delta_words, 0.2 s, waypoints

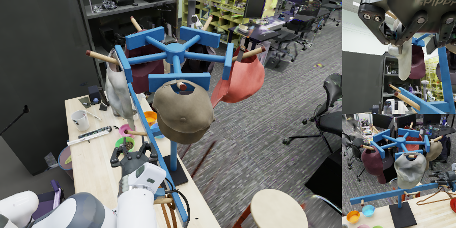R -122 519 453, -17 9 98, 99 0 17, 55. Camera 1039, 0 67 75, 100 0 0

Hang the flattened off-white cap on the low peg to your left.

R left 3 up 2 away 12 tipnear 1 open 1
